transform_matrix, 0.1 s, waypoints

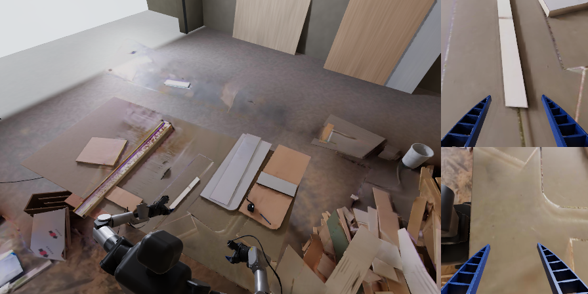R 350 -230 117, 6 64 -77, 100 -9 1, 72. L 469 345 47, 70 -17 -70, -26 -96 -3, 76. Camera -96 -379 1641, 61 30 -74, 44 -90 0
right matrix: 0.062 0.996 0.060 0.350 0.763 -0.086 0.641 -0.230 0.644 0.006 -0.765 0.117; gripper: 0.072
left matrix: 0.668 -0.263 0.696 0.469 -0.205 -0.964 -0.168 0.345 0.715 -0.031 -0.698 0.047; gripper: 0.076

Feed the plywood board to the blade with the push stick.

right matrix: 0.063 0.996 0.061 0.350 0.763 -0.088 0.640 -0.231 0.643 0.006 -0.766 0.117; gripper: 0.071
left matrix: 0.549 -0.158 0.821 0.494 -0.090 -0.987 -0.130 0.343 0.831 -0.002 -0.556 0.033
